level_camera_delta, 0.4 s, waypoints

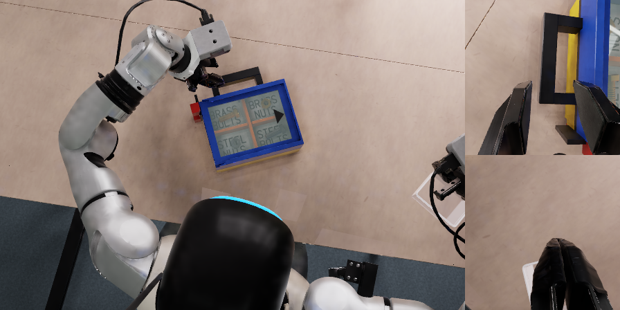R 347 811 132, -33 82 47, 83 1 55, 0. L -28 839 305, 56 82 6, 32 -16 -93, 34. Camera 920, 0 98 18, 100 0 0

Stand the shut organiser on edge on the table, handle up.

R503501498499501499500 L514502502511508519501
